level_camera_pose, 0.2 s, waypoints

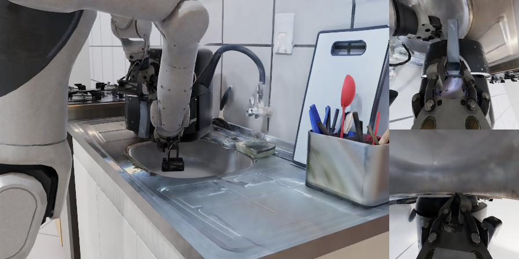R -101 327 1213, -13 60 79, -99 -1 -16, 0. L -154 172 1202, 11 94 32, -93 -2 38, 30. Camera 320, 0 22 98, 100 0 0
R475582553487560579401499484000 L461543551511594532407498538030

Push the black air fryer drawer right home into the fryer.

R475580553487559580401500485000 L462542551513593533408499538000
